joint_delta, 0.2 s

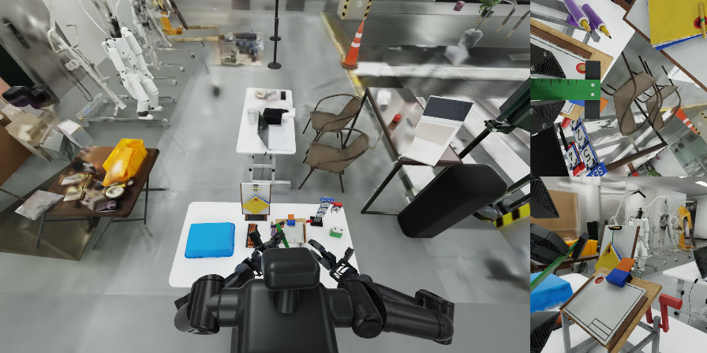R joints 29 -76 27 -123 -129 -9 24, 339 -182 295, 71 65 -26, -17 -20 -96, 98. L joints -1 30 -50 -118 73 -4 37, 406 -36 278, 76 -46 -46, 1 -70 72, 26. Camera -81 67 1420, 62 -1 -79, 1 -100 2

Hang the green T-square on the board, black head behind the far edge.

R500500500500500500500499 L440479485505478567594487
